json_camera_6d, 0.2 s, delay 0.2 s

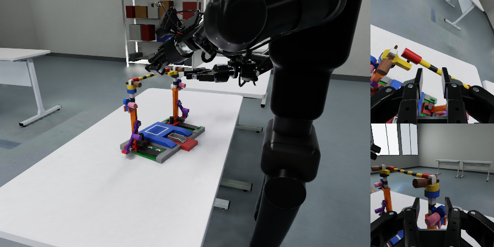R 10 -194 1072, -98 9 -20, -22 -39 89, 43. L -110 -187 860, -66 18 73, 28 -84 46, 29. Camera 470, 0 -92 -40
{"right": {"position": [0.010, -0.194, 1.072], "rotation": [0.004, -0.915, -0.404, -0.220, -0.395, 0.892], "gripper": 0.043}, "left": {"position": [-0.110, -0.187, 0.860], "rotation": [-0.699, -0.505, -0.507, 0.276, -0.844, 0.460], "gripper": 0.029}}

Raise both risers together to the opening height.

{"right": {"position": [0.010, -0.194, 1.072], "rotation": [0.006, -0.915, -0.403, -0.220, -0.394, 0.892], "gripper": 0.045}, "left": {"position": [-0.127, -0.184, 0.841], "rotation": [-0.672, -0.682, -0.288, 0.394, -0.659, 0.641], "gripper": 0.028}}
